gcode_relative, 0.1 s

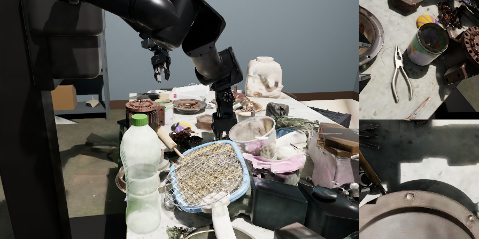R 460 -167 20, 10 13 -99, 98 -21 7, 19. L 303 342 152, 0 -59 -81, -77 52 -37, 34. Camera 133 -1102 476, 16 92 -34, 99 -17 1

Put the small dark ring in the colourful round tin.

T1 G91 G1 X-2.4 Y-2.0 Z15.2 A-0.1 B0.1 C0.0 S12.1
T2 G91 G1 X0.0 Y0.0 Z0.0 A0.0 B0.0 C0.0 S33.3
